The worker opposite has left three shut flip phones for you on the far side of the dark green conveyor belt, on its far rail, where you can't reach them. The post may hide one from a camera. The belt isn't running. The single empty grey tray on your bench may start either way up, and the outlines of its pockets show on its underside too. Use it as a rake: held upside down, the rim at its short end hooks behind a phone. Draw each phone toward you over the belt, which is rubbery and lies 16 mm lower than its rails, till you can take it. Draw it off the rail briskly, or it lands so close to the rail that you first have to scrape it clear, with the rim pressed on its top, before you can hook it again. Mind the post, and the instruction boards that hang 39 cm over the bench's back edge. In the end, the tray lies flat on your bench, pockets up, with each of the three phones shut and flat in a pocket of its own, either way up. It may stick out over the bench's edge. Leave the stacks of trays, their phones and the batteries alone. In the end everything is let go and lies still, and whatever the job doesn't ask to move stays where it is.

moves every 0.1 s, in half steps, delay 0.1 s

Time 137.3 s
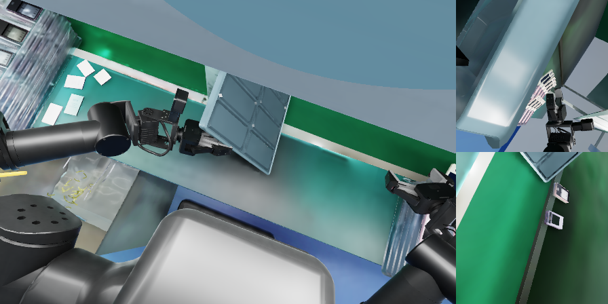C577 R616668277494561579600502506107e566656177 L503668291595523480494450413020e380616270

R403584625488454495500e494506593
R385584620485448492500e493500596
R372578611484442488500e493494596
R367574594483438484500e492488594
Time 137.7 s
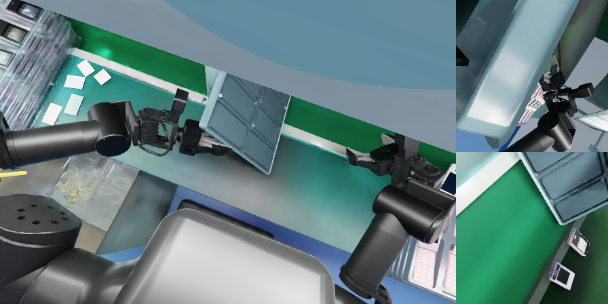C577 R596687300473570566592499540107e565657195 L503668291595523480494450413020e380616270

R368568575480436481500e491484590
R377562555479438477500e491480584
R392554538479442477500e491476576
R413546522479446477500e493476567
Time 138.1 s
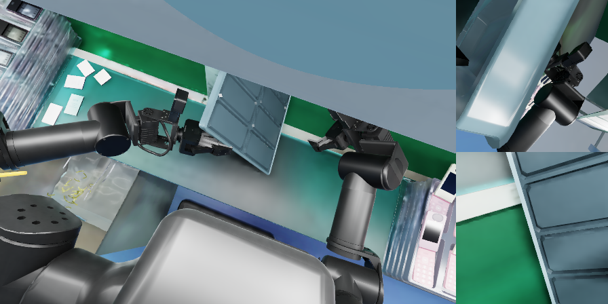C577 R569703314461585534561496579107e563653213 L503668291595523480494450413020e380616270

R433538512482452476500e494478556
R451528504486460479500e492480544
R468520499487472485500e493484533
R482510501493484492500e496490522
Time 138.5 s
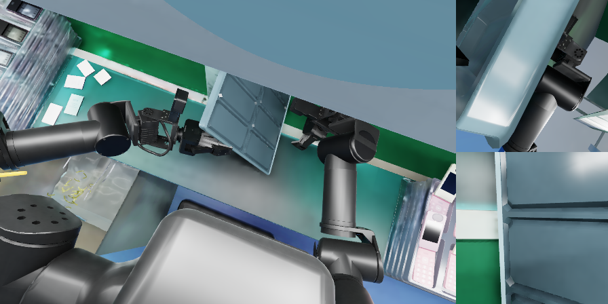C577 R559710314467594513536500593107e562649222 L503668291595523480494450413020e380616270

R490502503497492497500e498496509
R496500501
hold
hold
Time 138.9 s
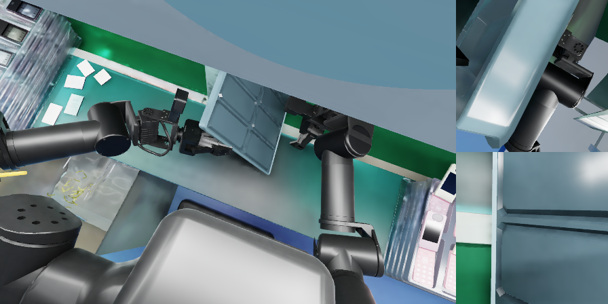C577 R558711314468594511533500594107e562648225 L503668291595523480494450413020e380616270

R496498501
hold
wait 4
R493514504
R485528506
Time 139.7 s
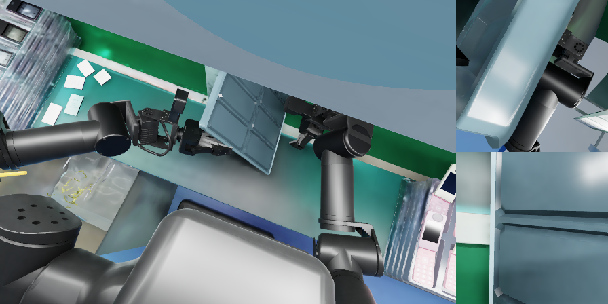C577 R557711315468594511533500595107e561648225 L503668291595523480494450413020e380616270

R488520503
R491516505e520492503
R490518509502502501500e523490506
R499522502
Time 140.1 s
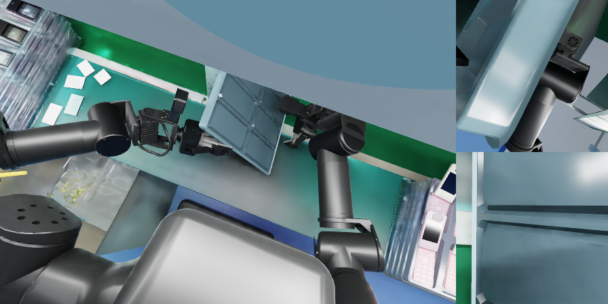C577 R554715316467594512533500594107e562647226 L503668291595523480494450413020e380616270

R498512501
R494508502
R489506505e512490507
R489506505e517490508
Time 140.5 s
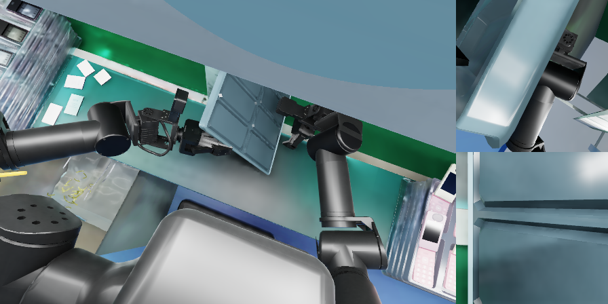C577 R551717317466593512533500594107e563646227 L503668291595523480494450413020e380616270

R503506503
R499506502
R495506504
R493506504
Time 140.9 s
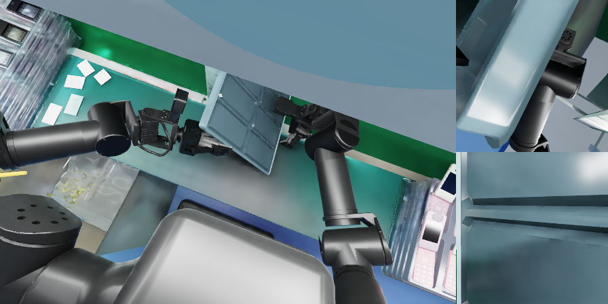C577 R551719317468594511533500594107e564645228 L503668291595523480494450413020e380616270

R497502503e514492504
Re515492502
R510500499
R504500501
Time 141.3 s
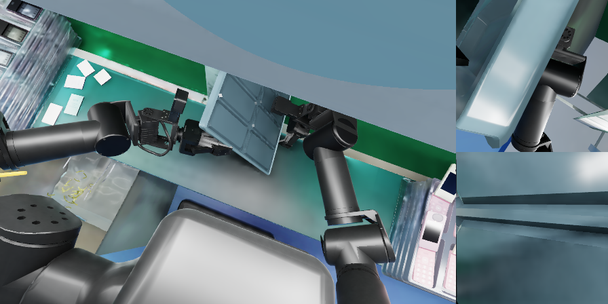C577 R550719318467594511533500595107e565644229 L503668291595523480494450413020e380616270

hold
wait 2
L500500500502500499540
L500500500502500499540
L500500500500500500540
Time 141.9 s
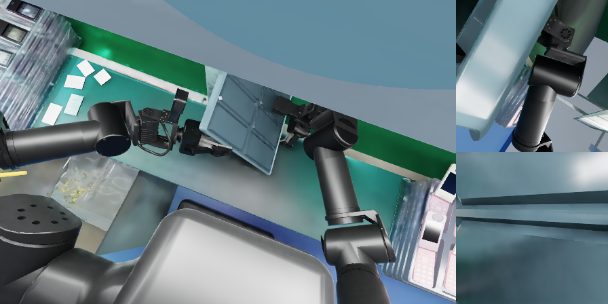C577 R550719318467594512533500594107e565644229 L503668291595523480494451413035e380616270

L500500500500500500525
L500500500500500500512
L500500500500500500505
hold
